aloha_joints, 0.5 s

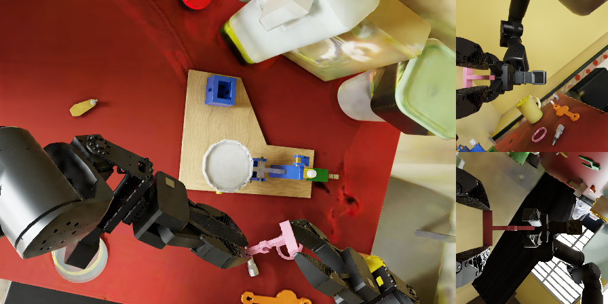R joints 106 -116 -59 -116 66 21 -47, 357 -27 248, 24 95 21, -61 -2 79, 54. L joints -34 58 -42 -108 -92 -49 44, 327 36 225, -16 -97 -15, 62 2 -79, 23. Camera 366 336 868, 12 -35 -93, 28 -89 37
[-0.586, 1.015, -0.737, -1.879, -1.597, -0.852, 0.770, 0.25, 1.849, -2.025, -1.023, -2.025, 1.148, 0.371, -0.814, 0.59]

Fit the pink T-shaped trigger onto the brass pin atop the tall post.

[-0.582, 1.008, -0.739, -1.888, -1.590, -0.851, 0.752, 0.23, 1.849, -2.025, -1.023, -2.025, 1.148, 0.371, -0.814, 0.15]
